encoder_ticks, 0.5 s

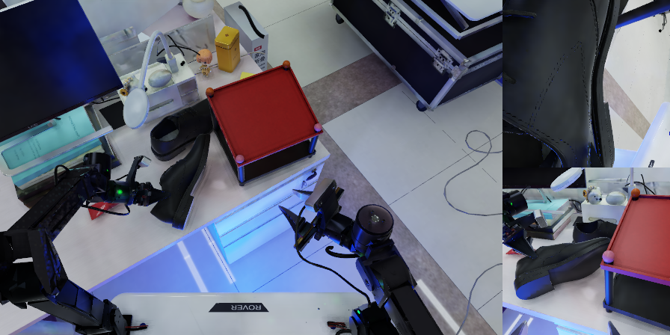R joints 17 44 30 1 -35 -1, 246 -118 240, 59 77 -22, 78 -62 -10, 48. L joints 7 99 60 -44 55 18, 319 198 92, 16 -82 -55, -33 -57 75, 17. Camera -13 -40 908, 46 1 -89, 0 -100 -1
2240,2548,2392,2058,1654,2038,48,2126,3173,2730,1553,2671,2253,17

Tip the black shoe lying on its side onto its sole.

2240,2548,2392,2058,1654,2038,46,2045,3080,2743,1556,2522,2142,0
